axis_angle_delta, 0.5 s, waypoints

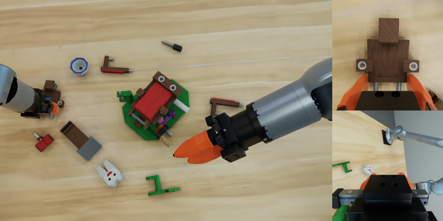R 209 -38 261, -25 84 -49, 16 53 83, 39. L 395 302 18, 10 -2 -100, -14 -99 0, 54. Camera 138 1 756, 30 -2 -95, -8 -100 0

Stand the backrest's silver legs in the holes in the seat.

right position: 0.0 0.0 0.0; gripper: 4.0
left position: 0.0 -0.1 1.7; rotation: 0.31 0.51 0.80 0.1; gripper: 4.0
